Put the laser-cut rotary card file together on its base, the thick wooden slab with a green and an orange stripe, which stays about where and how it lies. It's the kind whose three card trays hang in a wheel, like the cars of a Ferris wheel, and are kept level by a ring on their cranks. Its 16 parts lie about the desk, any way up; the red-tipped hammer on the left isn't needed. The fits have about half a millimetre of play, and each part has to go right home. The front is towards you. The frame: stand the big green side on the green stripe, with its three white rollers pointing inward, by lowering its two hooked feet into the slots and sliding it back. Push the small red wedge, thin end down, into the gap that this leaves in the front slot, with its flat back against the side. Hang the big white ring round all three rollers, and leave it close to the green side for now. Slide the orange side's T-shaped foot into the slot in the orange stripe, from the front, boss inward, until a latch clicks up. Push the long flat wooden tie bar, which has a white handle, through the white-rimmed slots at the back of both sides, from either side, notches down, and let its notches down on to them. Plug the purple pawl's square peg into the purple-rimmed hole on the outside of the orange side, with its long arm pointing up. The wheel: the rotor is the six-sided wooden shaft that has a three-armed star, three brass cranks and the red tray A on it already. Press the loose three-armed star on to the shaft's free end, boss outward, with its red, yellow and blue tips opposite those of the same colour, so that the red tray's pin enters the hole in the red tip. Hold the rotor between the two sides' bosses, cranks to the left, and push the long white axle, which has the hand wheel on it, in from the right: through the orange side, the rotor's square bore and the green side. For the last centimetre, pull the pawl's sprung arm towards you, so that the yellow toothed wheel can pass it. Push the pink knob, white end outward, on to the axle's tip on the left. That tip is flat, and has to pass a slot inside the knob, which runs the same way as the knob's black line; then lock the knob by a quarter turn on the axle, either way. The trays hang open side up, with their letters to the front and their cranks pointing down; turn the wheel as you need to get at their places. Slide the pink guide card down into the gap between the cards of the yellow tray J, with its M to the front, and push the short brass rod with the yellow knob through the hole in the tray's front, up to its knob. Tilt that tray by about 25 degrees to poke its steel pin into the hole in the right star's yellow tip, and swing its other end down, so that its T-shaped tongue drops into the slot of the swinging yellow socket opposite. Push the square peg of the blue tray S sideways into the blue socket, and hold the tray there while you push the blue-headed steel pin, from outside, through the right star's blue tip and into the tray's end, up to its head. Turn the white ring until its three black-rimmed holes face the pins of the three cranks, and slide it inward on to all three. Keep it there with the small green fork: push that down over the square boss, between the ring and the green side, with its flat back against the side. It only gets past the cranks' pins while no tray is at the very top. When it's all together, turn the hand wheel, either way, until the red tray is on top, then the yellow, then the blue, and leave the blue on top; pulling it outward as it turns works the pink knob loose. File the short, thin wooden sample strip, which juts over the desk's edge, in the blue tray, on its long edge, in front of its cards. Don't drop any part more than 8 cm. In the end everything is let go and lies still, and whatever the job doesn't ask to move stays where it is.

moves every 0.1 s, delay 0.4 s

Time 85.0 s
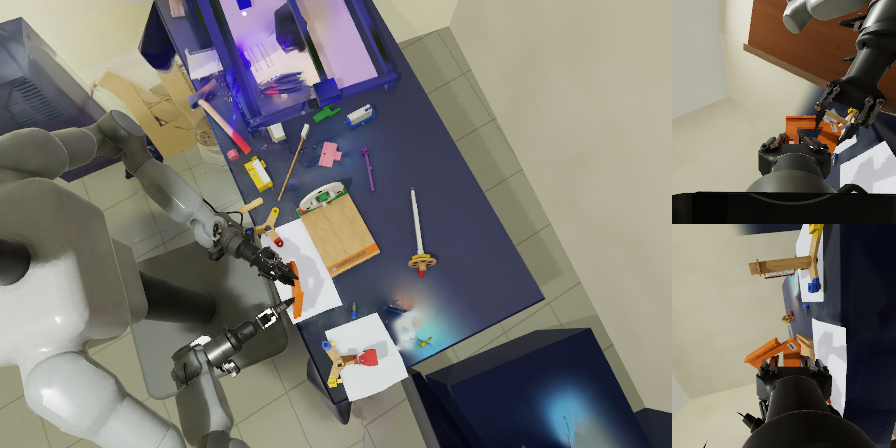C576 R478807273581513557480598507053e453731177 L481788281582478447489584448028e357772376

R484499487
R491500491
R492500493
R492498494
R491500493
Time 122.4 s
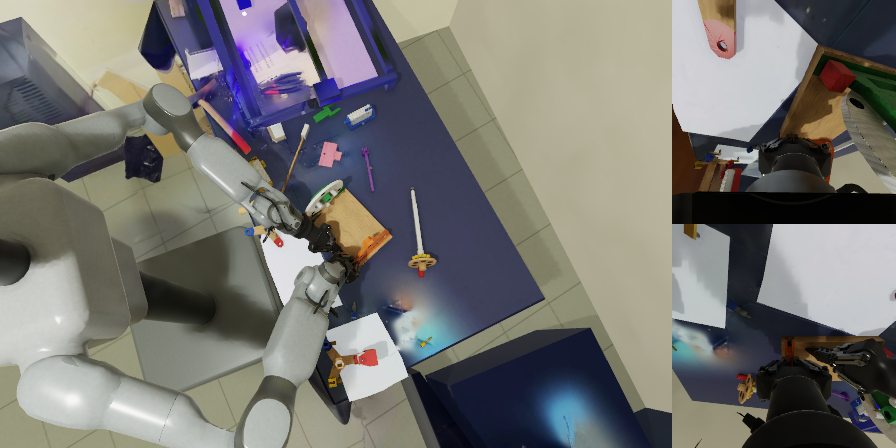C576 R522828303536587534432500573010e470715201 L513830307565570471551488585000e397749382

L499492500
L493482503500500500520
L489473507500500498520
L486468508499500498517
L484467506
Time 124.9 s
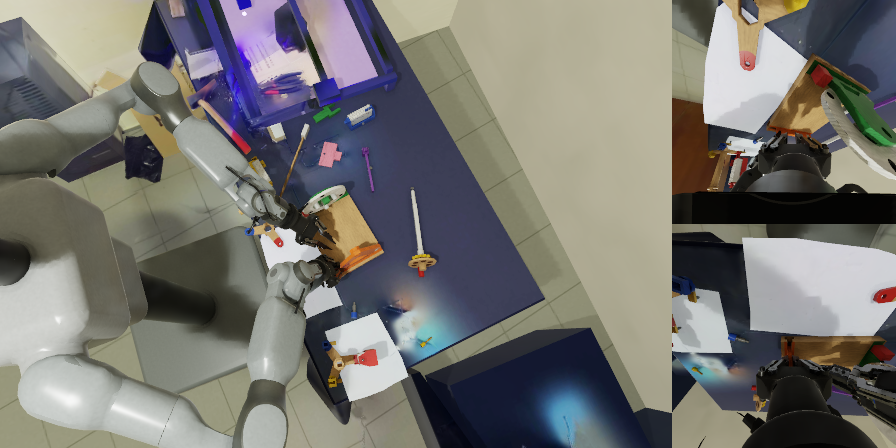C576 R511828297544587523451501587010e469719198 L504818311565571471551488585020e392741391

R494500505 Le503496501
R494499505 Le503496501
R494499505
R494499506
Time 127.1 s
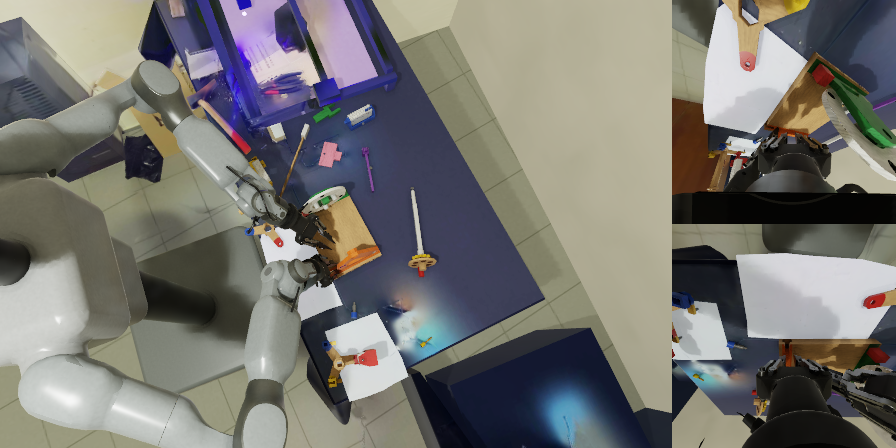C576 R507829297543588522454500589020e469719198 L504819311564571471551488585020e393740391

R499486497
R492474494
R487467494
R488467493
R494479496
R500491499
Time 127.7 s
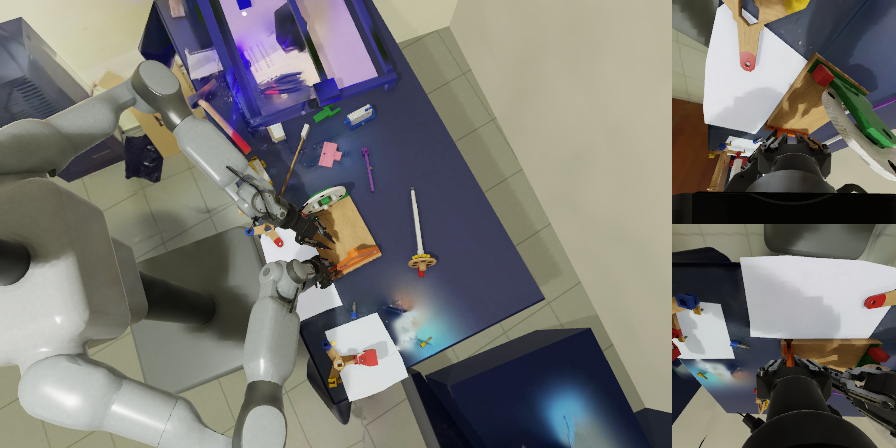C576 R506826296543588521454501589018e468718197 L504819311564571471551488585020e393740391

R502498499
R501499499
R501499499
hold
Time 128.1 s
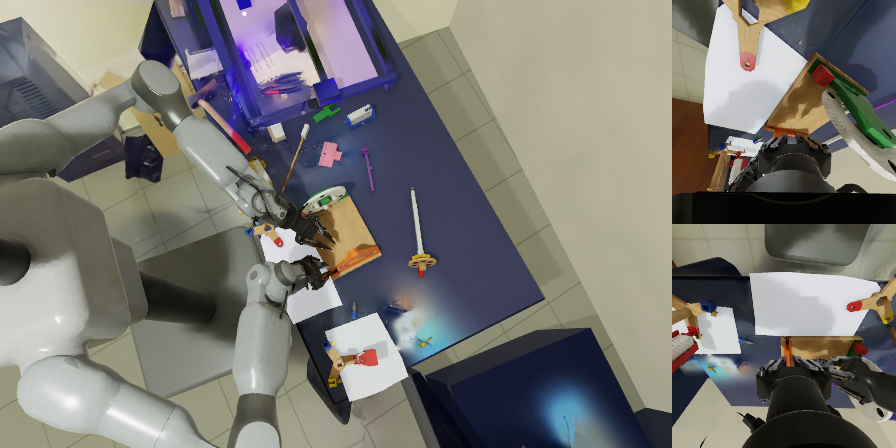C576 R502817294544587522454501589018e467714192 L504819311564571471551488585020e393739392

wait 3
R493485497 L500476502501500500506
R485470493 L499452503501501500506
R483462493 L503435503500502499505
R483462492 L501437504
R483462492 L498440509502504500500
R483462493 L497441515504506501500e498452518
R491476496 L496456525505508501500e496446518
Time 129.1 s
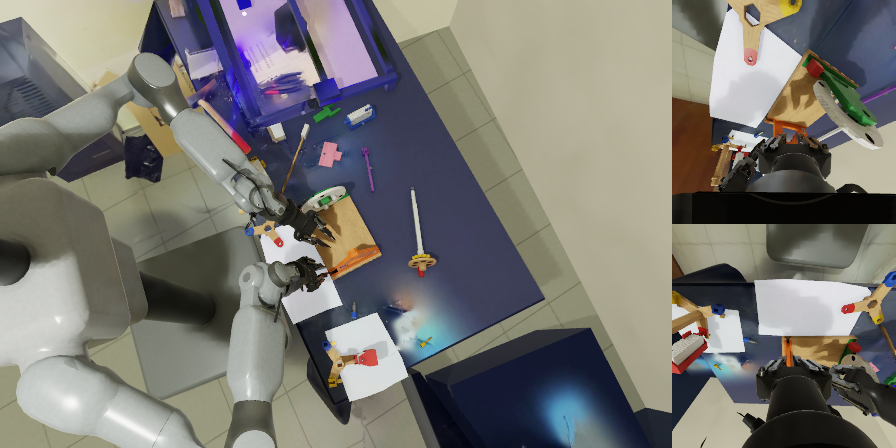C576 R498809292544587521454501589018e466711189 L504807312563572471552488585025e393735394

R498491500 L494473531507511502500
L493488533507509503500
L495492534508509503500
L492497537508511504500e493460506
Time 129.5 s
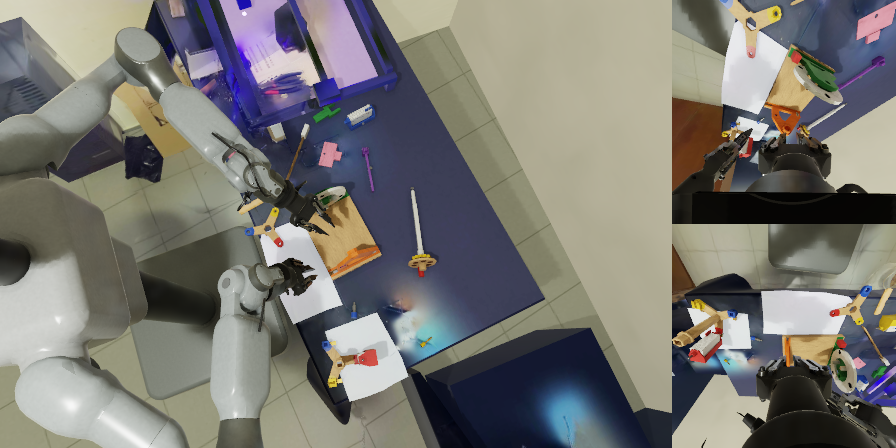C576 R491794289544587522454501589018e464706183 L503782316560574468560486579026e391719401

L495499534507509504500e495463504
L496499537508509503500
L493501536507511504500
Re501493501 L495500535506509503500
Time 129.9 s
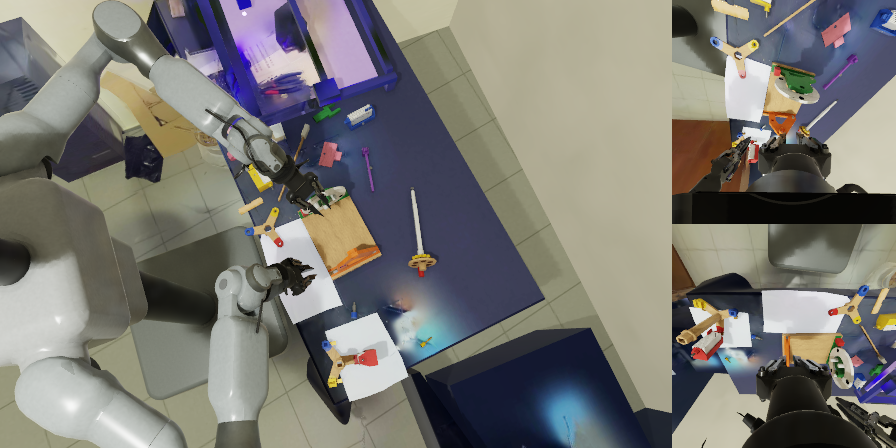C576 R491794288544587522454501589018e464706183 L499779328550580466573482566026e388705405

Re501493501 L495500536507509503500
L492501536508511504500
L495500533507508503500
L496499532506509503500
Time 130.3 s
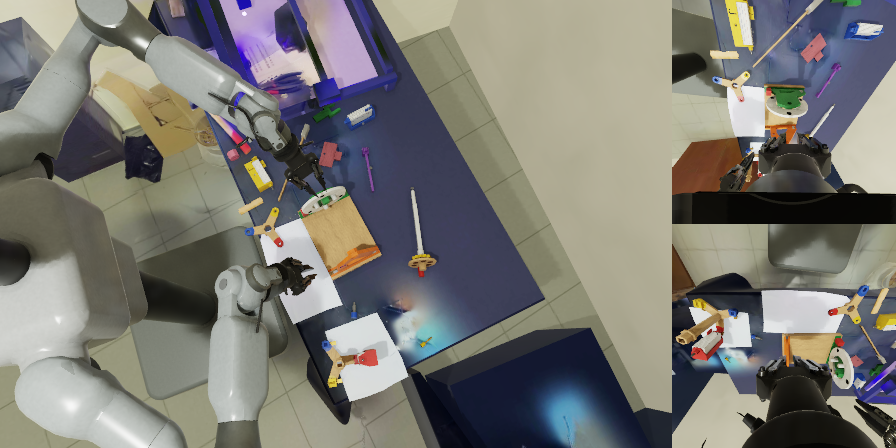C576 R491795288544587522454501589018e464706183 L497779340542585467582480554026e387695406

L492501534507512504500
L495500534507509503500
L495501532507508503500
L493503534507511504500
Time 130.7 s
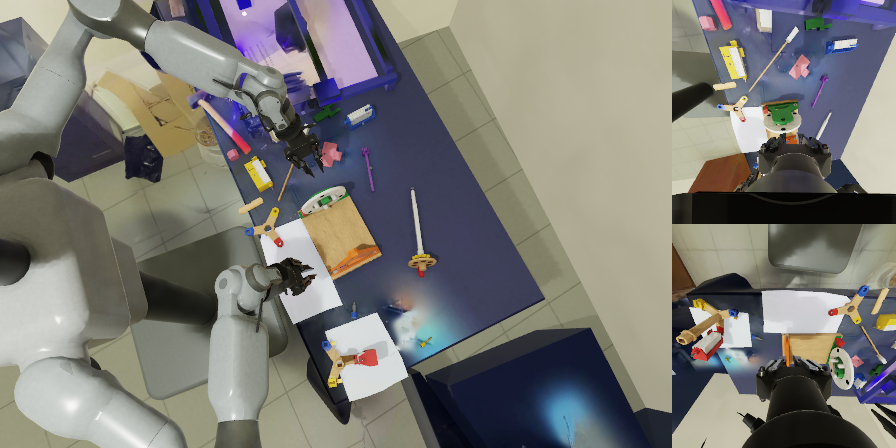C576 R491794288544587522454501589018e464704183 L494779352533589470590480539026e386689406

L495503532506509503500
L495508532507508503500
L493514531507510504500
Re501494501 L493516532507510504500
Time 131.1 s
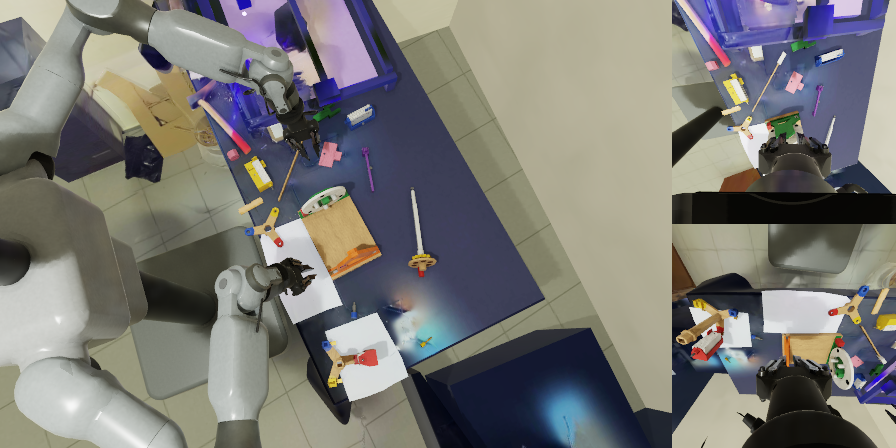C576 R491794288544587522454501589018e464704183 L490780365524594474596481522026e387686405

Re501493501 L493521530506508503500
L493527526505508503500
L492530526505508504500e516500491
L495520517504505503500e514494491
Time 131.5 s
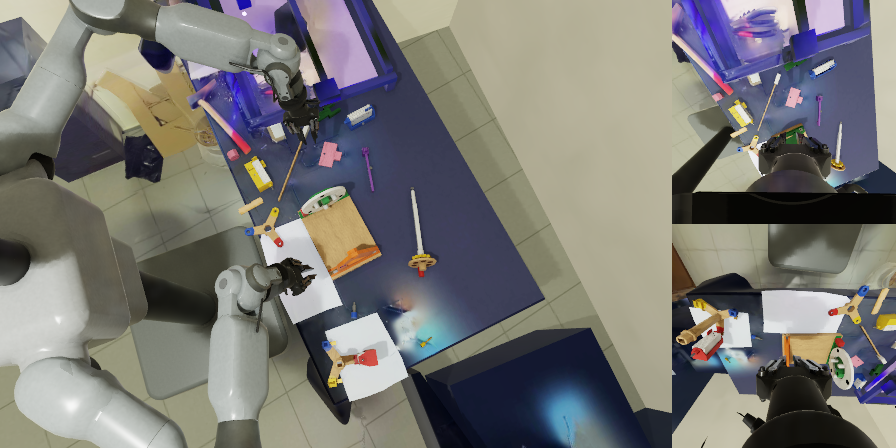C576 R491795289544587522454501589018e464704183 L488783377517597480599484506026e390685403

L496519518504504502500
L497524519504506502500
L493534523505506503500
L495524515503504502500e514501491
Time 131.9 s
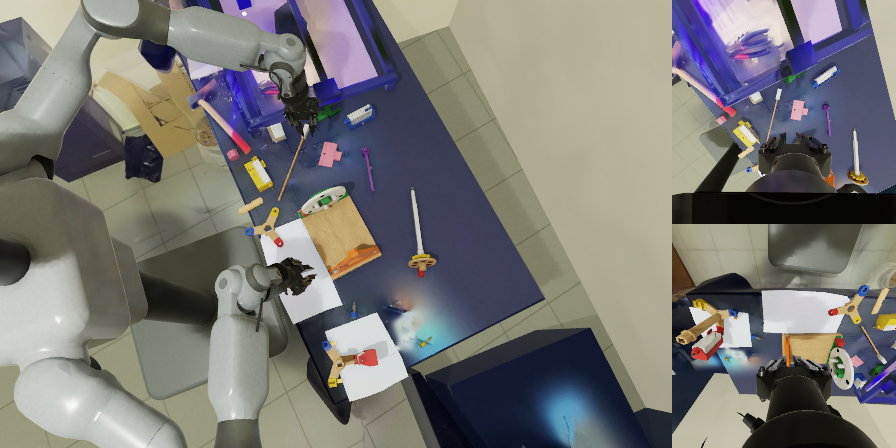C576 R491794289544587522454501589018e464703184 L485794387510599486599489492026e395686401

L495522515503504502500e515499489
L495525521505506503500
L493530523505506503500
L494524516503504502500
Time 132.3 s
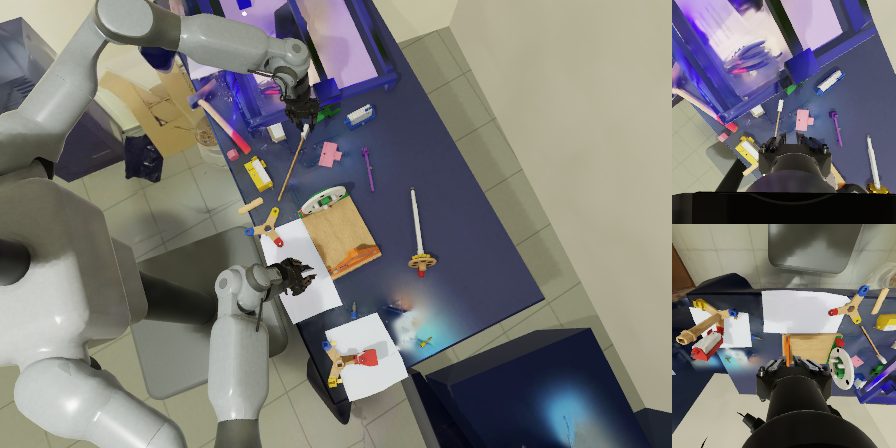C576 R491795288544587522454501589018e464702184 L484802393507599490598491485026e399688398

L496518513503503502500e513503489
L498516512503504501500e515501487
L496515513503504502500
L495513512502502502500
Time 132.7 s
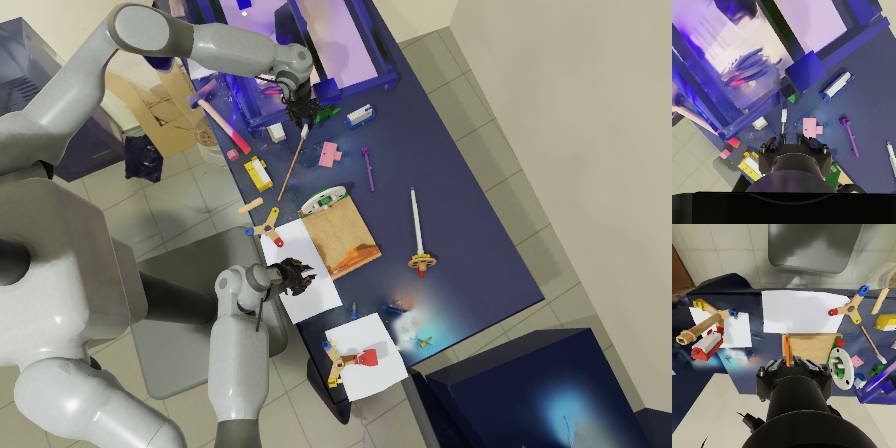C576 R491795288544587522454501589018e464702184 L483812400504600495597495476026e404691395

L496512508502502501500
Re501494501 L498509506e509500492
Re501494501 L498508504501501501500e510499490
L497506507502502501500
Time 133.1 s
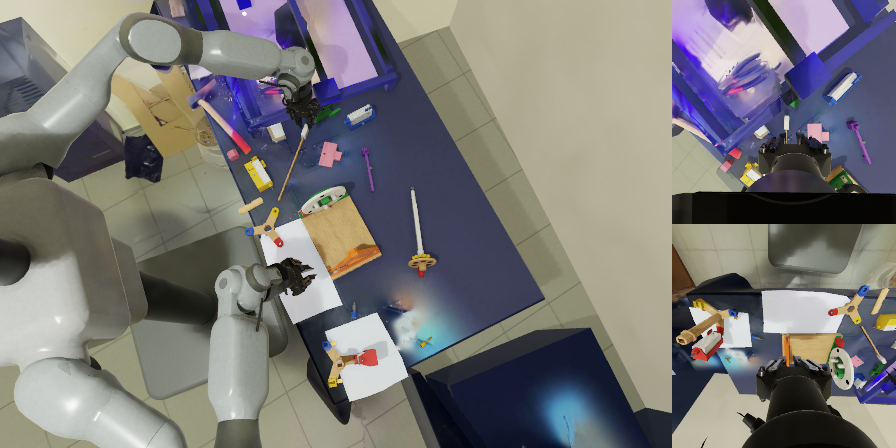C576 R491795288544587522454501589018e464702184 L482818404502600497596497471026e409692391

L499505506
L497507504501501501500
L497507504
L498505502e507500493
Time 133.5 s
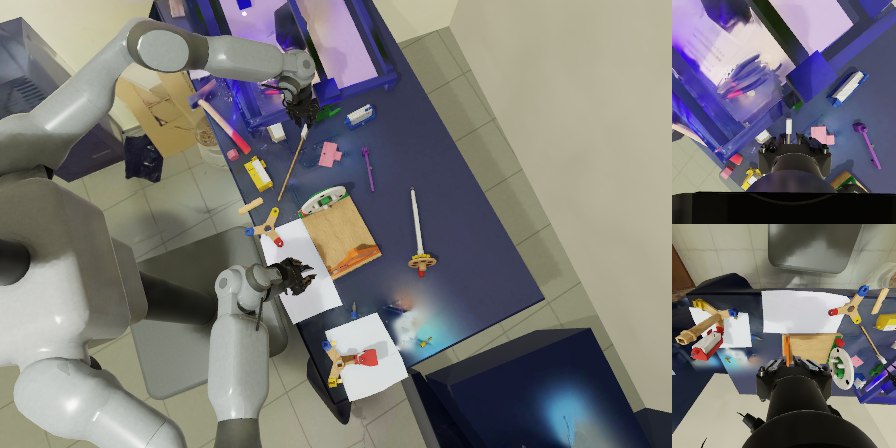C576 R491794289544587522454501589018e465701184 L482821406501600499595498469026e411693389

L498503502e506498494
L498500502
L500499502
hold
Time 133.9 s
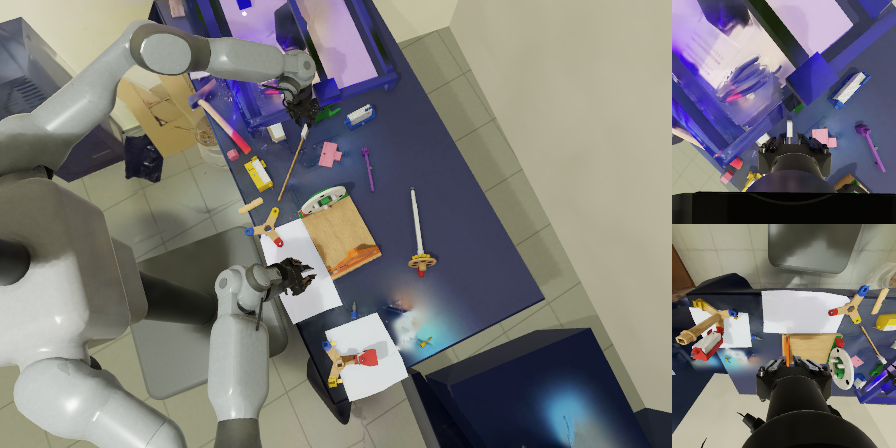C576 R491795288544587522454501589018e465701184 L481823407501600499595499468026e412694388

hold
hold
hold
L499509500501500501500
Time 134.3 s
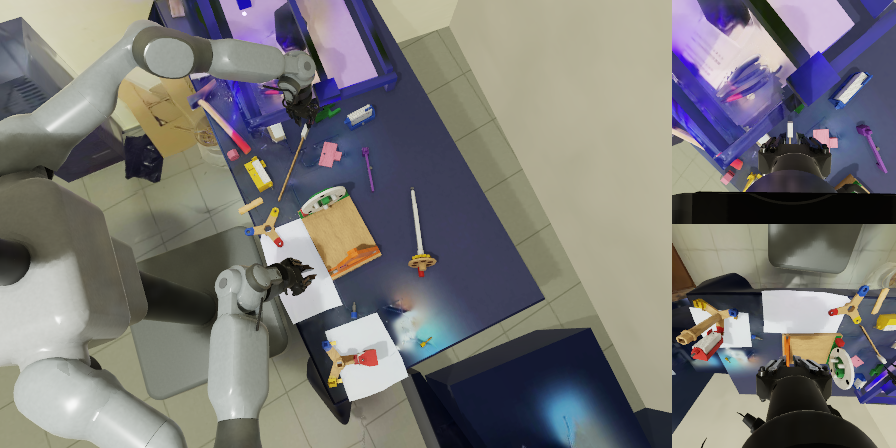C576 R491795288544587522454501589018e465701184 L481823408501600500595499468026e414694387

L498515500
L498517499
L500513501
L501507501
L501506500
L501506500
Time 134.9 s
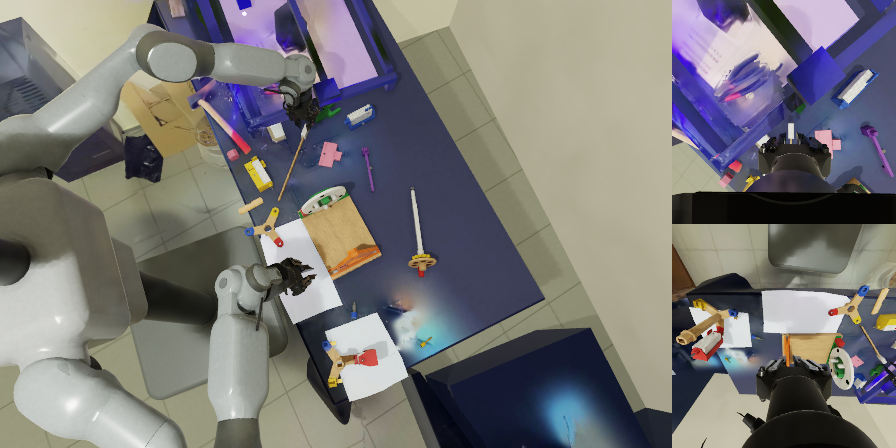C576 R491795288544587522454501589018e465701184 L480827408500600501595500468026e414696386

L500507499
L501506499e505504494
L502505499e506504494
L500505501
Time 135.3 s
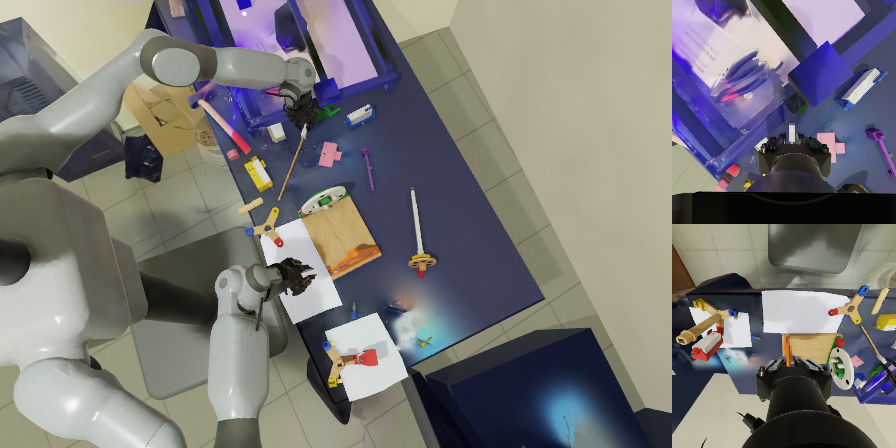C576 R491795288544587522454501589018e465701184 L480830408500600501595500468026e415700385

L500504501
L500502500500501501474
L501501499500501500474
L501500499500500500484
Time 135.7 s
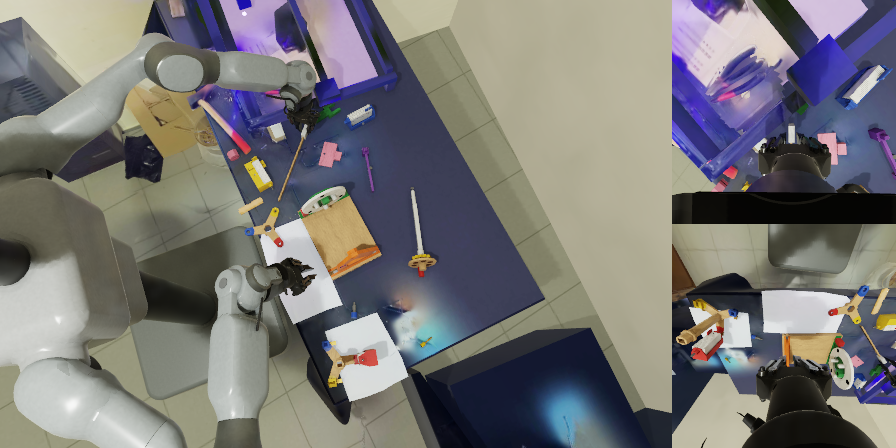C576 R491795288544587522454501589018e465701184 L480832408500600501595500468026e416701384

L500500500500500500488
L500500500500500500488
L501500500500500500488
hold
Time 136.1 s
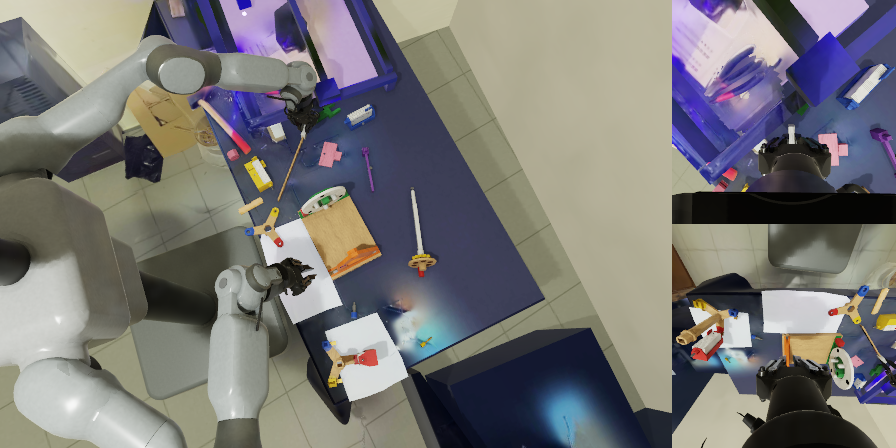C576 R491795288544587522454501589018e465701184 L480833408500600501594501467014e417702384

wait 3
L500488500500497500490
L500477500500494500490
L502478503500489499490
L501488504500484499490
L498496503500483500490
